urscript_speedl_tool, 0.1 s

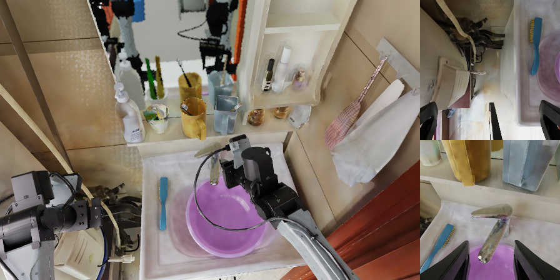R 58 640 424, -38 48 79, 91 4 41, 43. L -334 649 263, -5 88 47, 99 -2 15, 98. Camera 958, 0 79 61, 100 0 0

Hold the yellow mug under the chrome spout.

speedl(in_tool([0.169, -0.075, 0.034, 0.16, 0.50, -0.10]), a=5) # right
rq_move(142) # right
speedl(in_tool([0.000, 0.000, 0.000, 0.00, 0.00, 0.00]), a=5) # left
rq_move(0) # left
